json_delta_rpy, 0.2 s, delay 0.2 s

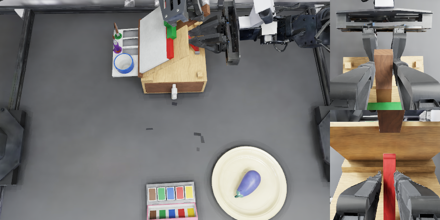R 231 -53 147, 1 100 -8, 100 -1 -1, 14. L 231 -59 236, 0 -60 -80, -100 -1 1, 20. Camera -116 8 679, 30 1 -95, -1 -100 -1

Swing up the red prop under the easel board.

{"right": {"grip": 0.20}, "left": {"position": {"x": -0.5, "y": -3.1, "z": -3.2}, "rotation": {"roll": 0.3, "pitch": 0.3, "yaw": 0.1}, "grip": 0.26}}
